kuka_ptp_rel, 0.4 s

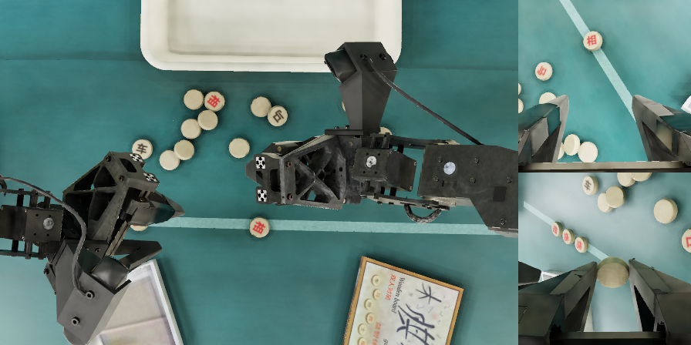R joints -4 8 35 8 0 69, 38 2 101, 8 73 -68, 18 -68 -71, 21. L joints -5 -11 55 -1 4 37, -30 106 107, -6 -68 -73, -77 50 -40, 44. Camera -10 2 863, 5 1 -100, 2 -100 -1

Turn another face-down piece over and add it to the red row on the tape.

R: PTP_REL {A1 3.80, A2 1.20, A3 9.98, A4 -3.78, A5 -29.31, A6 -9.63}
R: GRIP(10.5)
L: PTP_REL {A1 -0.29, A2 5.98, A3 4.48, A4 0.44, A5 -29.08, A6 3.41}
L: GRIP(44.9)
